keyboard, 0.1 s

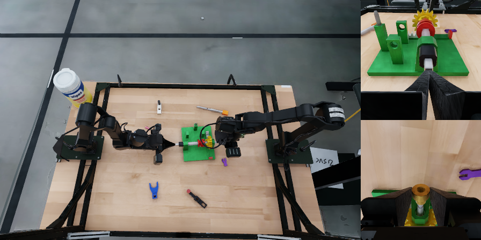R 209 964 317, -23 97 1, 8 3 -100, 26. L -38 968 302, 94 34 6, 7 0 -100, 0. Camera 1021, 0 91 41, 100 0 0

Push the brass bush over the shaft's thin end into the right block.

R> a4 r1 x4
